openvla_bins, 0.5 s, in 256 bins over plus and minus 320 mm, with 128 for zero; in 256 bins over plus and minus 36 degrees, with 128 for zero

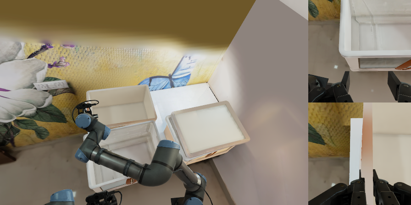R -457 102 1169, -27 1 96, 95 -18 27, 12. L -259 466 822, -27 4 96, 95 -17 27, 58. Camera 1342, 13 -57 -81

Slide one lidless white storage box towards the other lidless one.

126 129 127 128 128 128 0 128 128 128 128 128 128 168
